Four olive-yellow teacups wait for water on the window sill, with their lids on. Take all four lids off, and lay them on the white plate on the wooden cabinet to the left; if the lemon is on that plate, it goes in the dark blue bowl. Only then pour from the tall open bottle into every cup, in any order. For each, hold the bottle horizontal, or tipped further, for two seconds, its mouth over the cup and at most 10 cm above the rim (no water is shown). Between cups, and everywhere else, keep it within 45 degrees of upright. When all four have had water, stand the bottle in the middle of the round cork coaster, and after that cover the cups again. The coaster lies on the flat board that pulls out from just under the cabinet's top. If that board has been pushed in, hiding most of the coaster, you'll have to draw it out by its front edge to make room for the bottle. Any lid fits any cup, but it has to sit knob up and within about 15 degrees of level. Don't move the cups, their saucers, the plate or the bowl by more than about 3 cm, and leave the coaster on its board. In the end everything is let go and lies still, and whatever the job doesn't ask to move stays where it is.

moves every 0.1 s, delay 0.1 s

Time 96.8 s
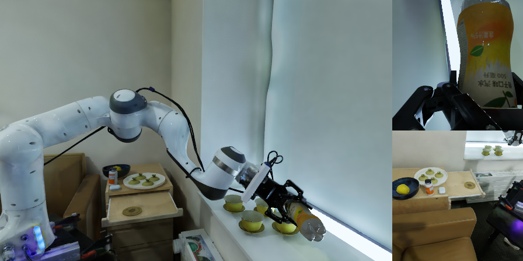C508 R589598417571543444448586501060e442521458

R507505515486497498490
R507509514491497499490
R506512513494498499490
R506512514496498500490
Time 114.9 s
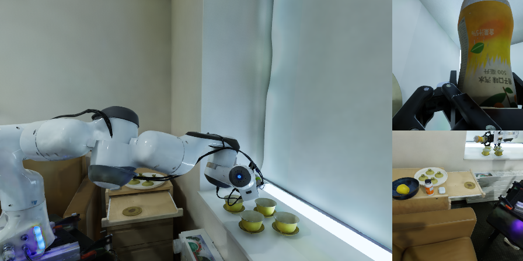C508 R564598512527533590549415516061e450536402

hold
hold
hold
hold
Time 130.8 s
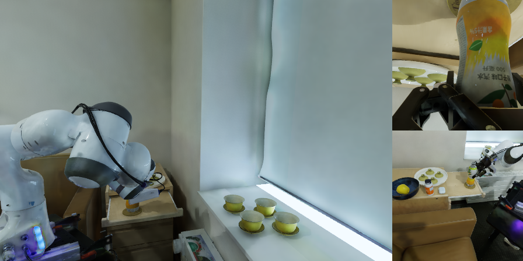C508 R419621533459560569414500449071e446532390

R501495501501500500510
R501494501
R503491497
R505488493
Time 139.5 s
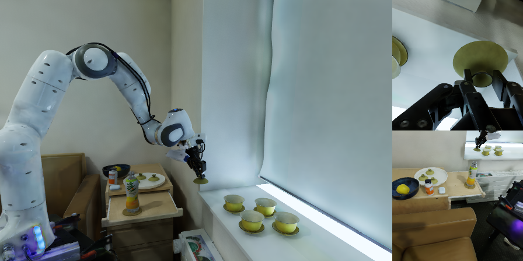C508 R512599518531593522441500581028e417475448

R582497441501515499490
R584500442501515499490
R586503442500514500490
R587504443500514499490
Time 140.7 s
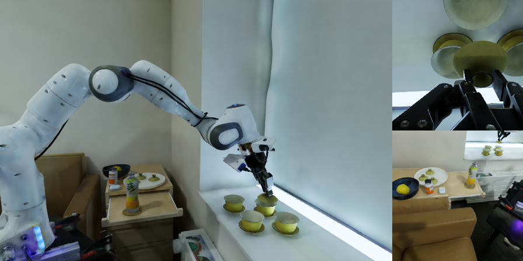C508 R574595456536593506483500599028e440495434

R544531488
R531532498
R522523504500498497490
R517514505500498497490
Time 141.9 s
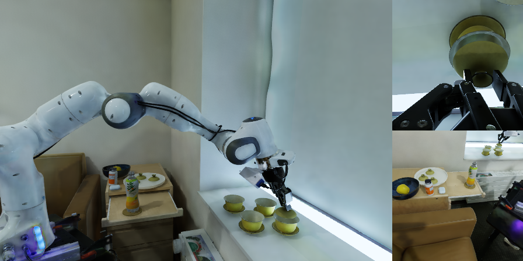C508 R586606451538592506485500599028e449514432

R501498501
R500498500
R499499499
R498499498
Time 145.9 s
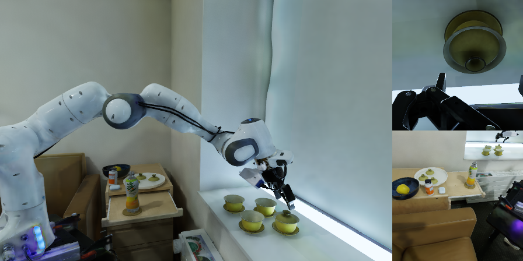C508 R586605455540591507483500599085e448512434

R412495562498489504500
R403499563497488504500
R400500560497487504500
R399501557497486503500
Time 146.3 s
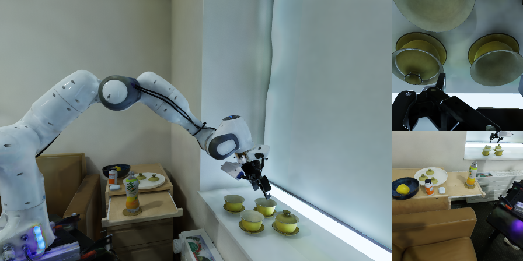C508 R568605476538592511472500596085e441499440

R400500555497486503500
R401500554497486503500
R403500555496485502500
R404500555497485502500
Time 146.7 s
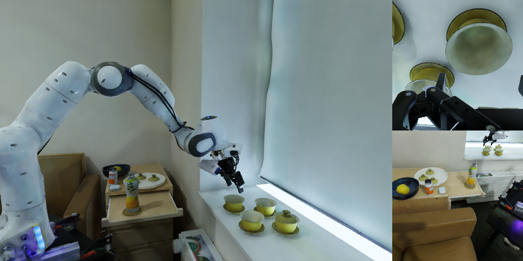C508 R544607496533593515457500590085e432488446

R406500556497485502500
R407501555497484502500
R410501555497484501500
R411501555497484501500
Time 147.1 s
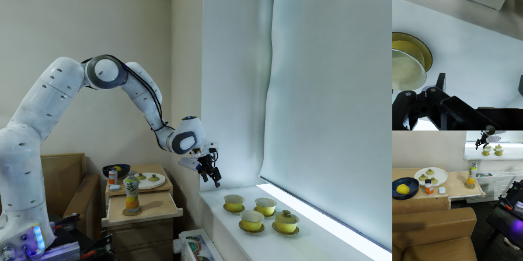C508 R520609516529594519442501582085e424483452

R413501555498484501500
R414501555498484501500
R415502554498484501500
R416502554498484501500
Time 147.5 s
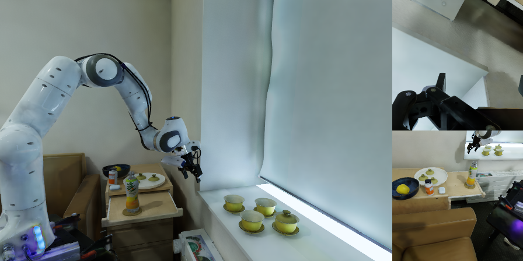C508 R496611536523595522428501570085e418480458

R416502554498484501500
R417503554497484501500
R418504554497484501500
R418507553497484501500
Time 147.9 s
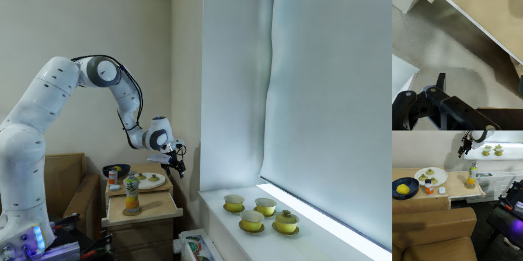C508 R473612555518595526417501556085e411480465

R420509554496485502500
R422511555496486501500
R423511556496486501500
R422512556496487501500
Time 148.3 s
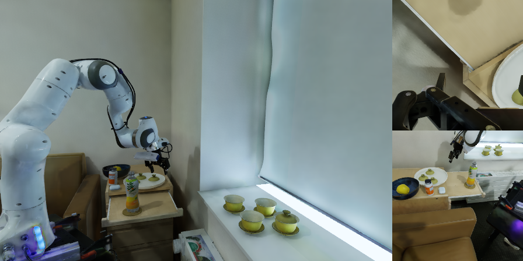C508 R448613573512595527409500540085e405482472

R421513555496488501500
R422514553496489500500
R423516552497489500500
R431520546497491499500
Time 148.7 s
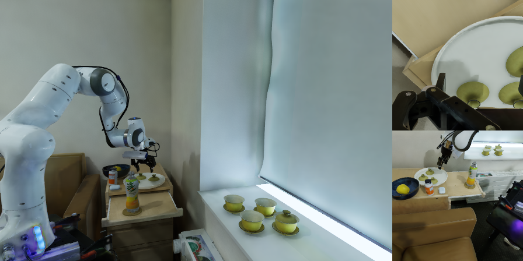C508 R423616590506596527404499527085e399487480

R440524540497493499500
R461531528497496499500
R477536519497498499500
R492533509
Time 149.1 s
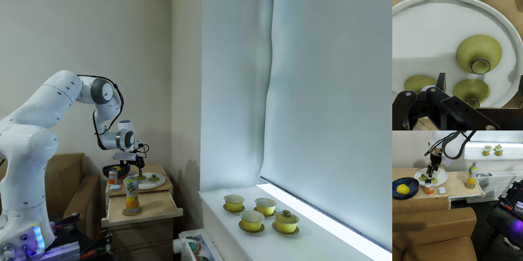C508 R404622601503596527402498518085e394495488

R500527504
R502516502
R502507502
R501501501
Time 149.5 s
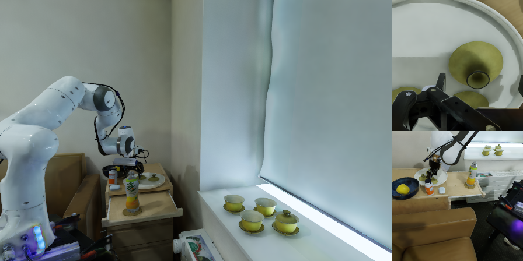C508 R403630602502597525402498518085e394501491

hold
hold
R499501498
R499501498
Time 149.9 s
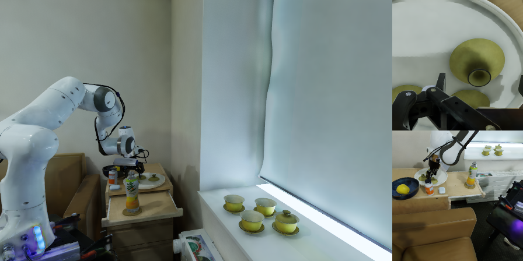C508 R404630603503597526402498518085e394502491

R499501498
R499501498
hold
hold
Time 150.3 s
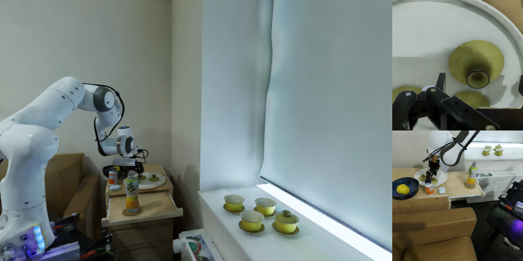C508 R403630603504597525402499519085e393502492

hold
hold
hold
hold
R501498499500500500460
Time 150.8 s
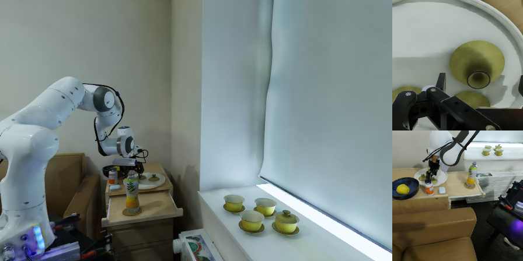C508 R404630603504597525402500519085e393502492

R503497498500500500460
R503497498500500500460
R504497498500500500460
R503497498500500500460
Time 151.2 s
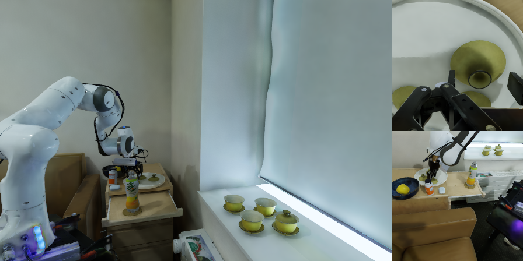C508 R404630603505597525402500519059e393502492

R502497498500500500460
R501497498500500500460
R501497498500499500463
R500497498500499500472
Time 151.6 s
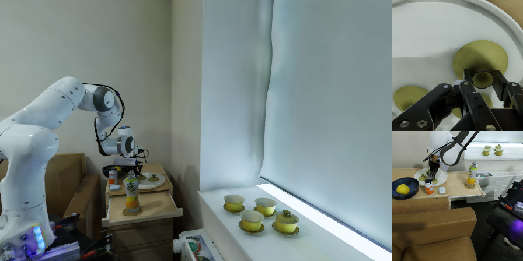C508 R405630603505597525402500519029e393502492

R500497498500499500472
R500497498500500500472
R500497498
R500498497
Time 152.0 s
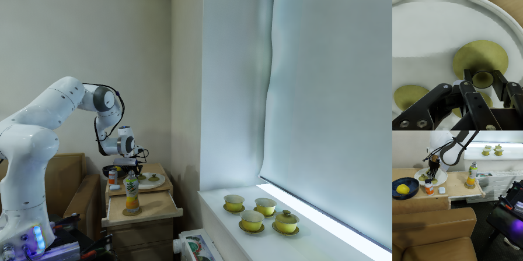C508 R405629603505597525402500519029e393502491

R500499497
R500500497
R500501497
R500501498
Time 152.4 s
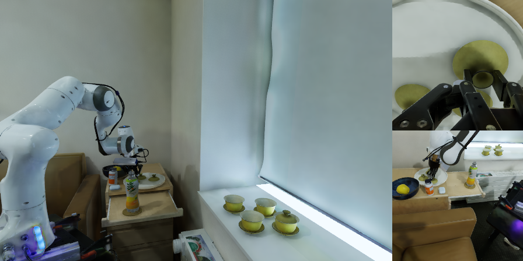C508 R405629603505597525402500519029e393501491

hold
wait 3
R499493501
R499487500
R505475495
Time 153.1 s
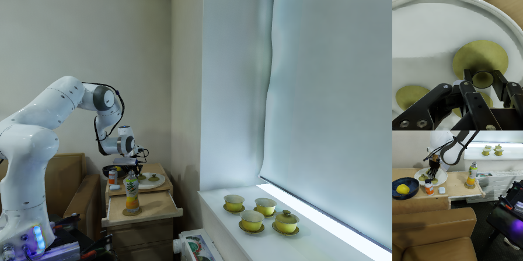C508 R405629602505597525402500519028e393500491

R510467489500502501490
R525466472500504501490
R538468457500507501490
R552474441499509501490
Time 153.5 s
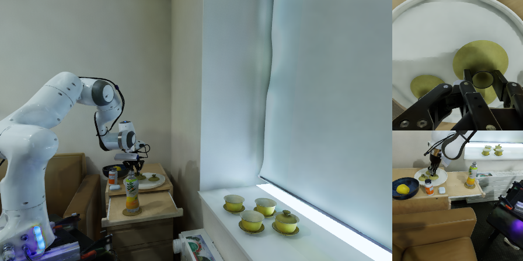C508 R410621600507597525402501521028e395494487

R559478432500511502490
R563482428501513502490
R563484427502514502490
R563485428502515501490
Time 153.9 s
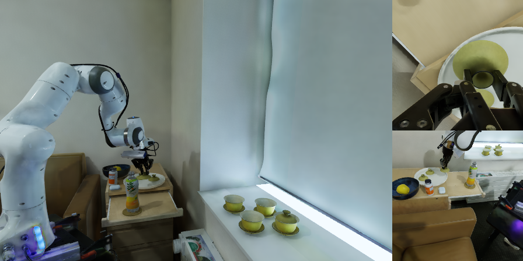C508 R429615581509597522406502534028e400484476

R562485430502515501490
R562484431503516501490
R563484433503516500490
R564484433503517500490
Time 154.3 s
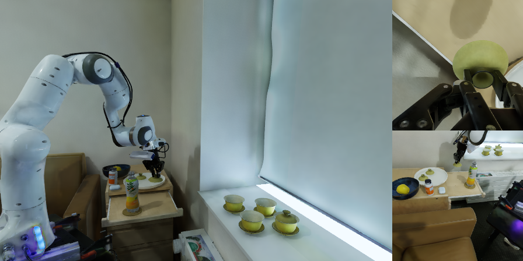C508 R450612558513597520413501549028e404476465

R565485434503517500490
R565485436503517500490
R567485437503517499490
R568486438503517499490
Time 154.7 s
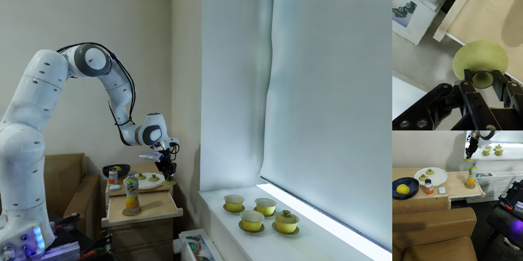C508 R471608536516597517424501565028e407472456

R569486439503518499490
R569487439503518499490
R569487439502518500490
R570487439502517500490
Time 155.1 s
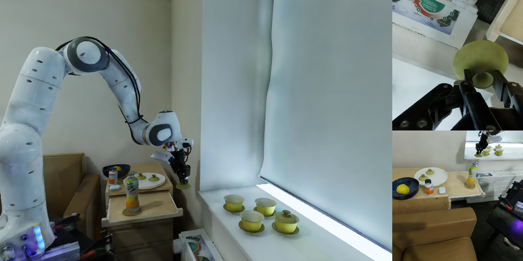C508 R491605515520597514439501579028e410470448

R572487440502516500490
R575487442501516500490
R576488442501516500490
R578490443501515500490
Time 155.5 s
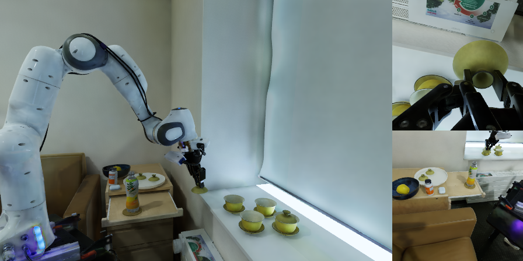C508 R510600493523597510455501589028e414470442

R580494444502514500490
R582498444502513500490
R584500444501512501490
R581504448501511501490
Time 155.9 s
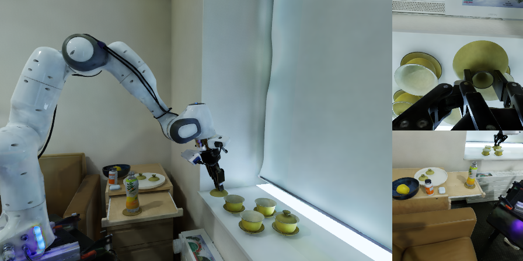C508 R530596472525597506471501596028e419472437

R579506452501509500490
R566516466502506500490
R554524478502504500490
R538529493
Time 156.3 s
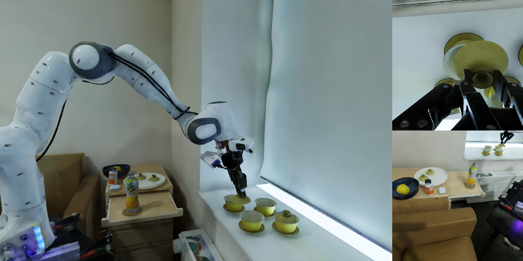C508 R547596454525597503482502598028e428479434

R527531503
R520523508
R517514510
R516507509502498498490
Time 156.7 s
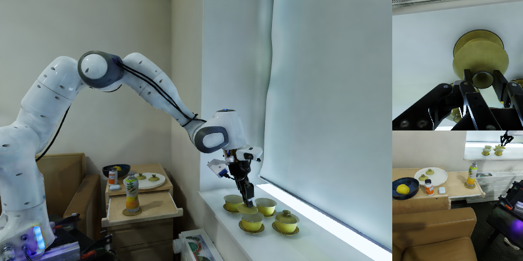C508 R551603451523597502484501599028e433485434

R515504509502498498490
R514503509502498498490
R513504509502498498490
R512505508
